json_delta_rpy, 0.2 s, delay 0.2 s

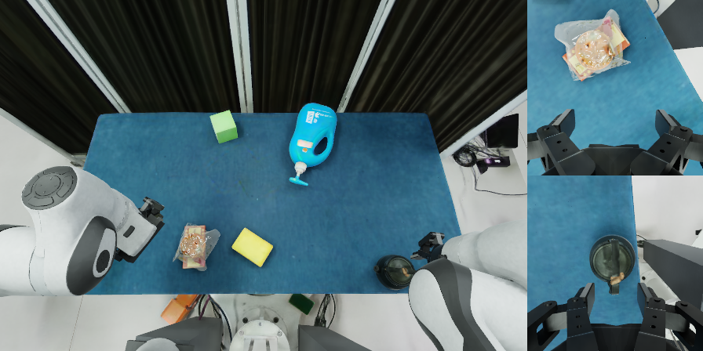R 271 -347 174, 0 1 -100, -100 5 0, 46. L 306 290 155, 1 -1 -100, -87 48 -1, 85. Camera 193 1 835, 39 3 -92, 7 -100 0

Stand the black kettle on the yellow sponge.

{"right": {"position": {"x": 0.2, "y": -0.1, "z": -4.4}, "rotation": {"roll": 0.2, "pitch": -0.1, "yaw": -0.3}}, "left": {"position": {"x": -0.1, "y": 4.1, "z": 1.4}, "grip": 0.99}}
